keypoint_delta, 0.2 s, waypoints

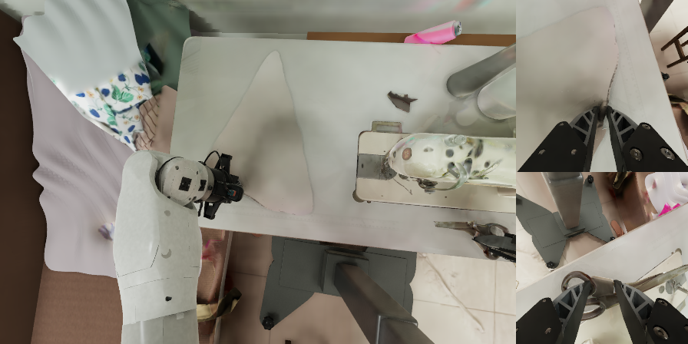R 459 551 -109, -32 94 7, -80 -32 50, 37. L -107 579 11, 32 94 -9, -28 1 -96, 11. Camera 599, -9 99 9, 100 9 0

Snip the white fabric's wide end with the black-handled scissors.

R508483491425470515487487479 L517499512509498516500498497
